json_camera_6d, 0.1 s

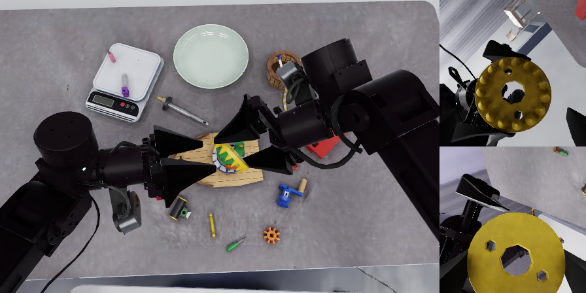R 22 7 484, -85 32 42, 53 47 71, 76. L -28 13 474, 97 -12 23, -26 -40 88, 86. Camera 748, 0 -32 -95
{"right": {"position": [0.022, 0.007, 0.484], "rotation": [-0.025, -0.823, 0.567, 0.526, 0.472, 0.708], "gripper": 0.076}, "left": {"position": [-0.028, 0.013, 0.474], "rotation": [0.010, 0.910, 0.414, -0.259, -0.398, 0.880], "gripper": 0.086}}

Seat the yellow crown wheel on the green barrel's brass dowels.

{"right": {"position": [0.022, 0.008, 0.484], "rotation": [-0.024, -0.823, 0.567, 0.526, 0.472, 0.707], "gripper": 0.035}, "left": {"position": [-0.008, 0.010, 0.479], "rotation": [0.014, 0.914, 0.405, -0.261, -0.388, 0.884], "gripper": 0.088}}
